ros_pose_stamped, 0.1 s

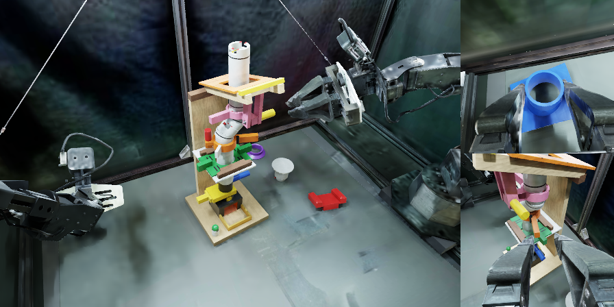R 187 -140 289, 40 87 -31, 91 -42 0, 22. L 354 292 55, 81 8 -58, -3 -98 -19, 43. Camera -225 189 633, 67 -32 -67, -42 -91 1
right_pose: {position: {x: 0.1869, y: -0.1397, z: 0.2888}, orientation: {x: -0.680, y: -0.437, z: -0.495, w: 0.318}}
right_gripper: {position: 0.0217}
left_pose: {position: {x: 0.3544, y: 0.2923, z: 0.0548}, orientation: {x: -0.886, y: 0.058, z: -0.453, w: 0.077}}
left_gripper: {position: 0.0430}

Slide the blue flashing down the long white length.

right_pose: {position: {x: 0.1869, y: -0.1398, z: 0.2886}, orientation: {x: -0.680, y: -0.437, z: -0.496, w: 0.318}}
right_gripper: {position: 0.0227}
left_pose: {position: {x: 0.3663, y: 0.2580, z: 0.0711}, orientation: {x: -0.887, y: 0.068, z: -0.457, w: 0.012}}
left_gripper: {position: 0.0000}
